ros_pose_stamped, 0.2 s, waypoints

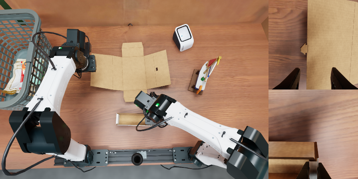R 158 -74 71, -1 -6 -100, -6 -100 6, 9. L 402 231 143, 33 0 -95, 6 -100 2, 35. Camera 60 30 793, 33 -1 -95, -3 -100 0
right_pose: {position: {x: 0.1578, y: -0.0745, z: 0.0707}, orientation: {x: 0.999, y: -0.031, z: -0.002, w: 0.032}}
right_gripper: {position: 0.0087}
left_pose: {position: {x: 0.4018, y: 0.2305, z: 0.1435}, orientation: {x: 0.986, y: 0.030, z: 0.165, w: 0.006}}
left_gripper: {position: 0.0350}

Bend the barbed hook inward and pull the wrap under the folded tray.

right_pose: {position: {x: 0.1893, y: -0.0661, z: 0.0998}, orientation: {x: 0.997, y: 0.077, z: 0.006, w: -0.008}}
right_gripper: {position: 0.0051}
left_pose: {position: {x: 0.4241, y: 0.2405, z: 0.1221}, orientation: {x: 0.984, y: 0.015, z: 0.176, w: 0.000}}
left_gripper: {position: 0.0361}
